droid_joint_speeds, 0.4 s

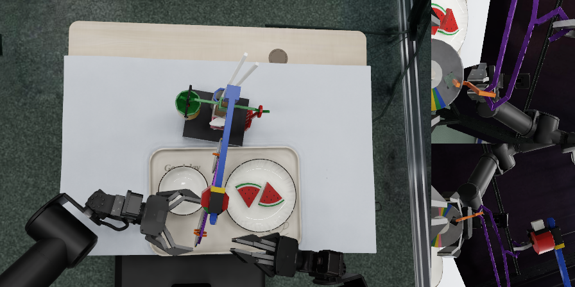R joints 24 -29 34 -71 -42 -51 67, 126 -93 153, 27 95 18, 94 -21 -28, 13. L joints 1 33 -48 -81 24 -20 -62, 164 -10 129, -23 -97 -9, -94 20 26, 94. Camera 298 16 867, 6 -8 -100, 1 -100 8

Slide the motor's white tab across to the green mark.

[0.00, 0.00, 0.00, 0.00, 0.00, 0.00, 0.00, 0.87, 0.00, 0.09, 0.05, 0.00, 0.08, -0.04, -0.08, 0.12]
